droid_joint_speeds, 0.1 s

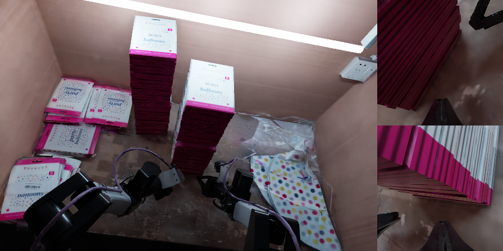R joints -7 97 31 16 -44 10, 342 -156 52, 55 63 -56, 22 -75 -63, 0. L joints -36 109 38 36 12 23, 334 -56 45, 53 -64 -55, -83 -51 -21, 0. Camera 9 -8 893, 55 -8 -83, 8 -98 15

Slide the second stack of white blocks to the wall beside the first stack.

[0.01, 0.27, 0.21, 0.10, 0.01, -0.03, 1.00, 0.08, 0.19, 0.17, 0.03, -0.05, 0.00, 1.00]
